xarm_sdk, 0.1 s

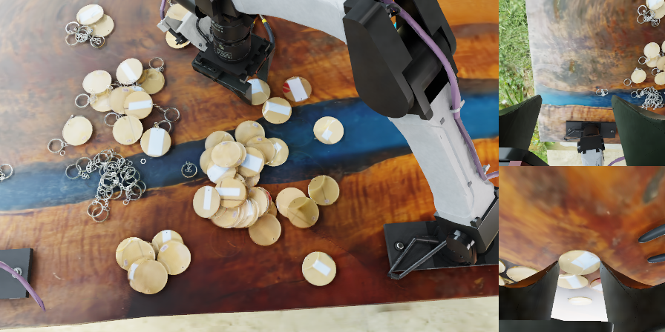R 292 -85 13, 0 -1 -100, 82 -57 0, 49. L 278 426 313, 51 2 -86, 1 -100 -2, 87. Camera -104 -51 715, 34 -3 -94, -7 -100 0
right.set_servo_cartesian([292.4, -84.9, 12.5, 179.8, 0.8, 55.4])
right.set_gripper_position(481)
left.set_servo_cartesian([278.4, 426.3, 312.5, -179.0, -31.0, 0.3])
left.set_gripper_position(850)

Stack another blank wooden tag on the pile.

right.set_servo_cartesian([289.5, -84.9, 27.7, 180.0, 1.5, 55.4])
right.set_gripper_position(338)
left.set_servo_cartesian([278.4, 426.2, 312.7, -179.0, -31.0, 0.3])
